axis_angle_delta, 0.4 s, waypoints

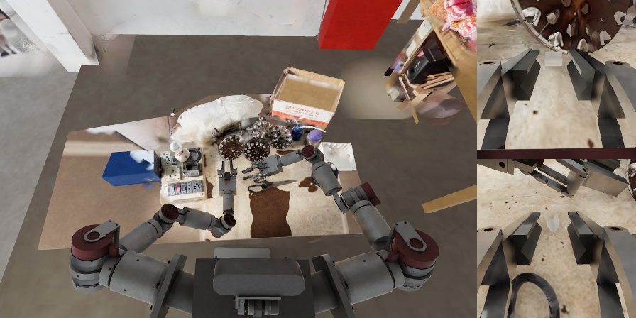R 442 -3 27, -8 78 -62, 100 8 -3, 28. L 511 91 16, 92 5 -38, 6 -100 0, 28. Camera -2 38 1191, 42 0 -91, 0 -100 1

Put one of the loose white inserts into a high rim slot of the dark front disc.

right position: -0.4 0.5 -0.5; rotation: -0.01 0.88 0.48 0.4; gripper: 2.7
left position: 0.5 0.0 -0.2; rotation: -0.16 -0.45 0.88 0.2; gripper: 2.7
